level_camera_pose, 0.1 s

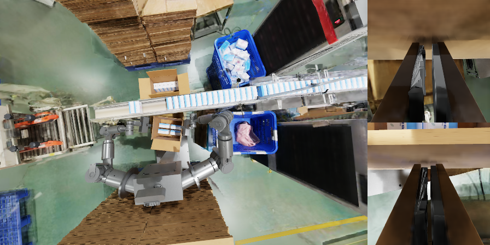R -5 1214 -14, -30 95 -8, 12 12 99, 2. L -362 1213 18, 39 92 -7, -12 -2 -99, 4. Camera 1592, 0 100 4, 100 0 0
R499803246470595492512512599002 L410803254539592493488498401004

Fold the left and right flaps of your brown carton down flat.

R495804246471596493512511599002 L413804254539592493488498401003
